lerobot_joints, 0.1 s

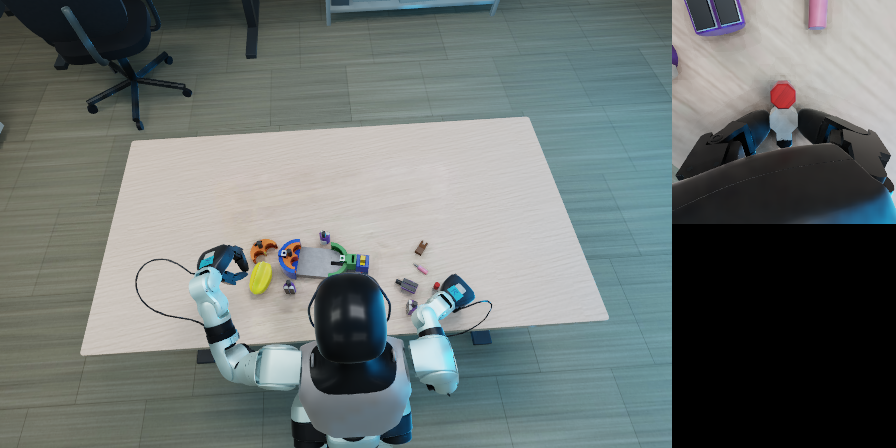R joints -6 -16 4 -3 -59 62 1, 227 -281 14, 17 5 -98, 73 -68 9, 21, tips -11 68 125, -10 96 123, -47 42 56. L joints -20 40 33 -11 34 6 -62, 263 268 174, -4 -50 -87, 100 -8 0, 0, tips 8 76 123, 7 82 124, 46 40 54. Camera -112 27 1105, 47 -1 -88, -5 -100 -2
{"right_j1.pos": -6.2, "right_j2.pos": -16.3, "right_j3.pos": 4.3, "right_j4.pos": -3.2, "right_j5.pos": -58.9, "right_j6.pos": 62.3, "right_j7.pos": 1.3, "right_grip.pos": 22, "right_thumb_x.pos": -10.6, "right_thumb_y.pos": 68.0, "right_thumb_z.pos": 125.3, "right_index_x.pos": -9.9, "right_index_y.pos": 96.3, "right_index_z.pos": 123.4, "right_middle_x.pos": -46.9, "right_middle_y.pos": 42.4, "right_middle_z.pos": 55.6, "left_j1.pos": -19.9, "left_j2.pos": 40.2, "left_j3.pos": 33.2, "left_j4.pos": -11.3, "left_j5.pos": 34.3, "left_j6.pos": 6.2, "left_j7.pos": -61.6, "left_grip.pos": 0, "left_thumb_x.pos": 7.8, "left_thumb_y.pos": 75.5, "left_thumb_z.pos": 122.8, "left_index_x.pos": 7.0, "left_index_y.pos": 81.8, "left_index_z.pos": 123.7, "left_middle_x.pos": 45.8, "left_middle_y.pos": 39.6, "left_middle_z.pos": 54.2}

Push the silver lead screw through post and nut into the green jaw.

{"right_j1.pos": -6.3, "right_j2.pos": -15.7, "right_j3.pos": 3.5, "right_j4.pos": -2.2, "right_j5.pos": -57.8, "right_j6.pos": 61.5, "right_j7.pos": 0.3, "right_grip.pos": 31, "right_thumb_x.pos": -10.6, "right_thumb_y.pos": 68.0, "right_thumb_z.pos": 125.3, "right_index_x.pos": -9.9, "right_index_y.pos": 96.3, "right_index_z.pos": 123.4, "right_middle_x.pos": -46.9, "right_middle_y.pos": 42.4, "right_middle_z.pos": 55.5, "left_j1.pos": -19.9, "left_j2.pos": 40.2, "left_j3.pos": 33.2, "left_j4.pos": -11.3, "left_j5.pos": 34.3, "left_j6.pos": 6.2, "left_j7.pos": -61.6, "left_grip.pos": 0, "left_thumb_x.pos": 7.7, "left_thumb_y.pos": 76.2, "left_thumb_z.pos": 122.5, "left_index_x.pos": 7.2, "left_index_y.pos": 82.7, "left_index_z.pos": 124.2, "left_middle_x.pos": 45.8, "left_middle_y.pos": 39.6, "left_middle_z.pos": 54.2}
